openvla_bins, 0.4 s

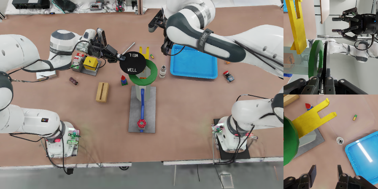R 134 -222 869, 2 39 92, 51 -79 33, 42. L -95 -175 862, 94 34 -8, 6 -37 -93, 6. Camera 1120, -2 -37 -93

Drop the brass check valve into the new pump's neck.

128 128 128 128 128 128 128 94 108 111 134 90 134 0
